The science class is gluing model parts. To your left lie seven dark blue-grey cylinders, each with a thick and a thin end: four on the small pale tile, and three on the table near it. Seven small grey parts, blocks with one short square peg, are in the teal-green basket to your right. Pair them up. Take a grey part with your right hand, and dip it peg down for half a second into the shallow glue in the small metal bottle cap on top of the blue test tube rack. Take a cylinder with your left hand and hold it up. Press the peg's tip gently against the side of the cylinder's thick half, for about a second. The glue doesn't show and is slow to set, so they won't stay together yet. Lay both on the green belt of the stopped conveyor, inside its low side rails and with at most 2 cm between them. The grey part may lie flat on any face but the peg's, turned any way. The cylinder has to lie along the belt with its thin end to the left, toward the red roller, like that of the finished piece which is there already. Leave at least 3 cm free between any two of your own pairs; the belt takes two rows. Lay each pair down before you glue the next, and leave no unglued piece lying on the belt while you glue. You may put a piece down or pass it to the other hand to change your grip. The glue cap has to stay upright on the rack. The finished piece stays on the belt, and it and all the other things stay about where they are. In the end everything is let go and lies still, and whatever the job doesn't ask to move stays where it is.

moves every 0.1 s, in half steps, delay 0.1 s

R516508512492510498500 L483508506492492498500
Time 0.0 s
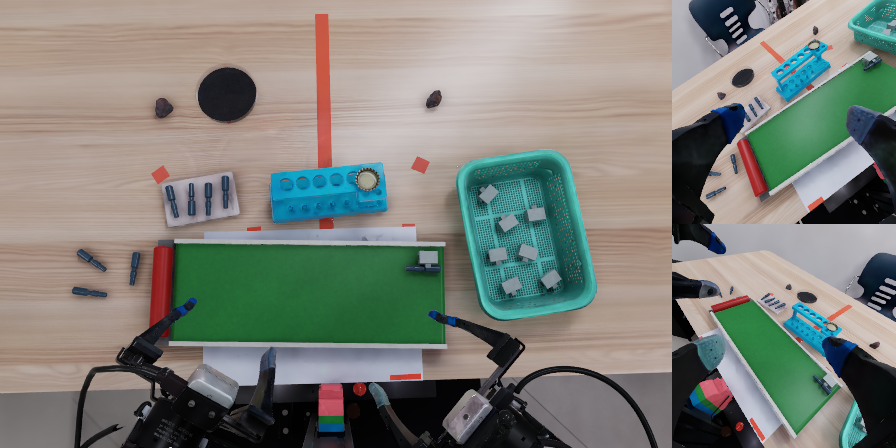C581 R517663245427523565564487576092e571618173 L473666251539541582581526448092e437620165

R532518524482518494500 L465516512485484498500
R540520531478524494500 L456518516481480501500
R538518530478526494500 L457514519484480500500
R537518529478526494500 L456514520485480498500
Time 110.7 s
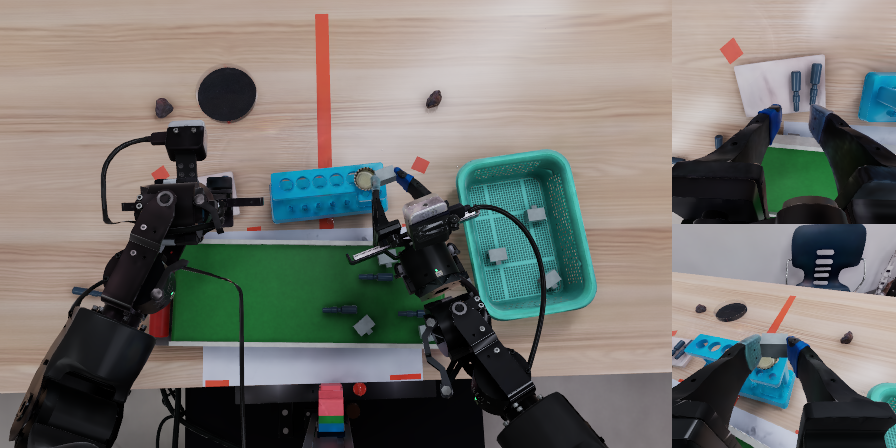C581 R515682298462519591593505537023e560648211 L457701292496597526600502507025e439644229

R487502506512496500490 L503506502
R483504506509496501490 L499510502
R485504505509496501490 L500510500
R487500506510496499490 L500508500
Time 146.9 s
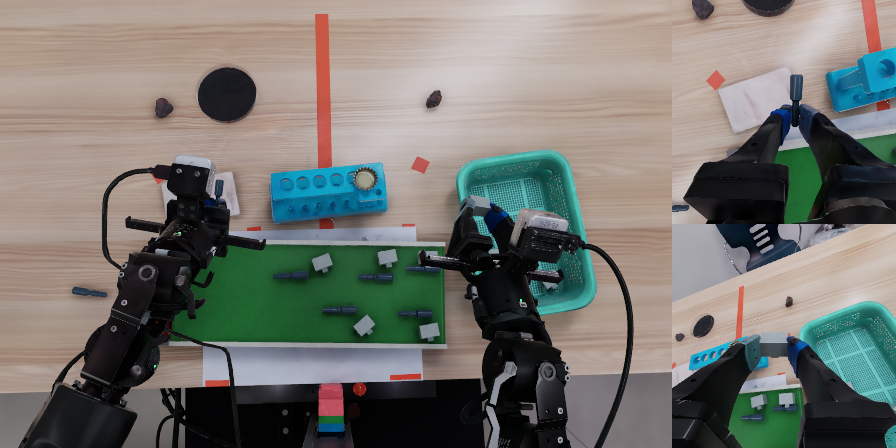C581 R538669286492544590595529495023e548645187 L462696290515581557598494483007e435646212

R451508520516484493490
R442506528522480490490e511512529
R449510519516482493490e513508526
R454514519517482491490
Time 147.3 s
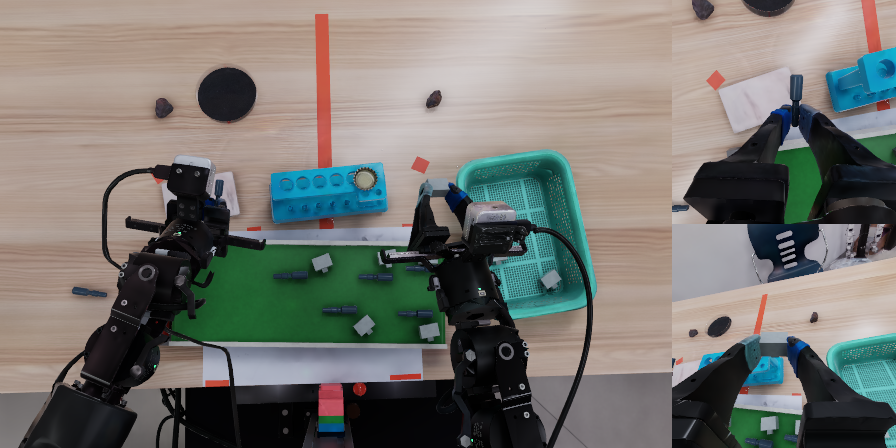C581 R527670291482532593597524510023e548647191 L462696290515581557598494483007e435646212

R447518527522480487490
R454516519514482492490
R460520516513484494490
R459524518518484492490
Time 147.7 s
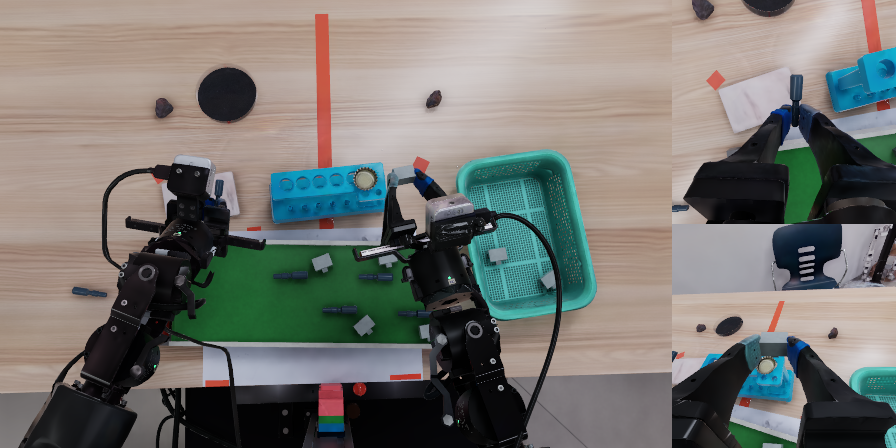C581 R519673296473522594596515524023e548649198 L462696290515581557598494483007e435646212

R458528517516484493490
R475520511508490495490
R485518505508492495490
R486520504509492496490
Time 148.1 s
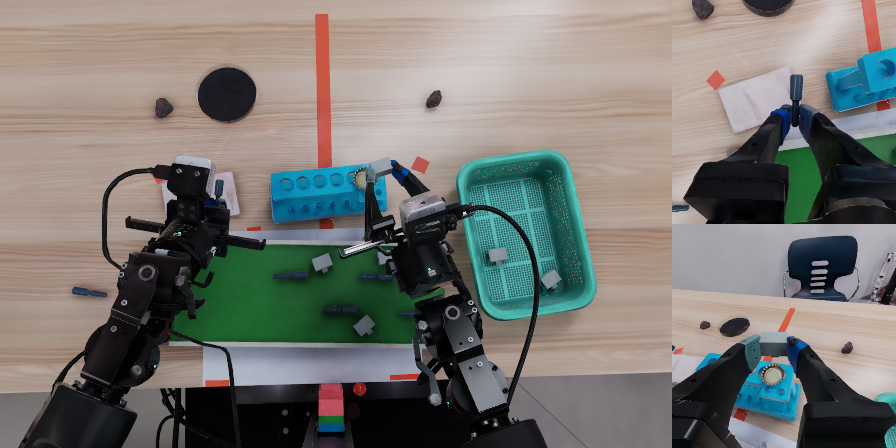C581 R513676299466514593594508534023e547650203 L462696290515581557598494483007e435646212

R487524502506492497490e508502526
R489520503506494497490e509502524
R494516503506494494490
R500518504505496496490
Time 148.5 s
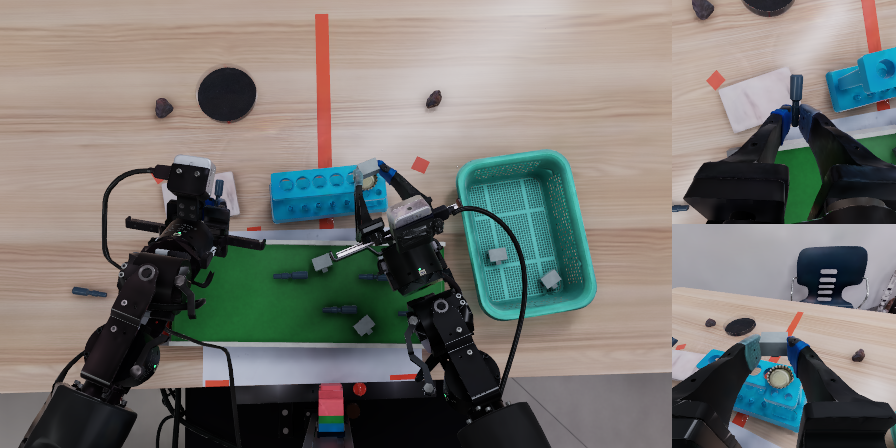C581 R510680299461509591592504539023e548651207 L462696290515581557598494483007e435646212

R498514503505494496490
R495516501505494496490
R495510501504496498490
R497508501
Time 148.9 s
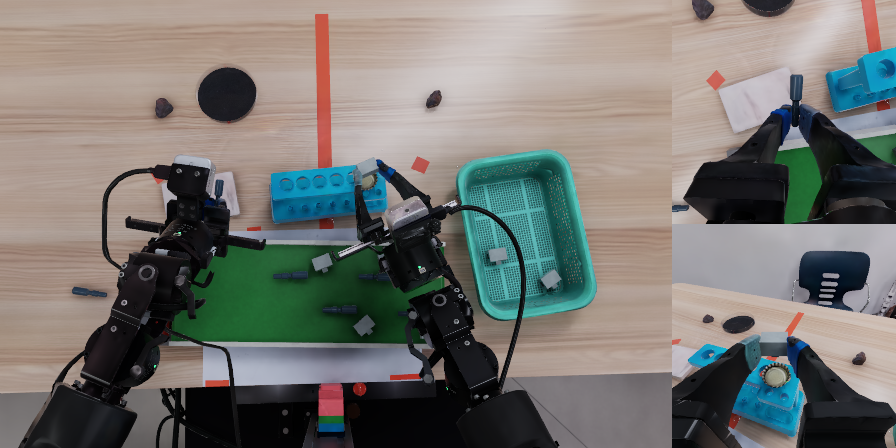C581 R510683300458507591591501542023e548651210 L462696290515581557598494483007e435646212

hold
hold
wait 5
R500512500
R500522500
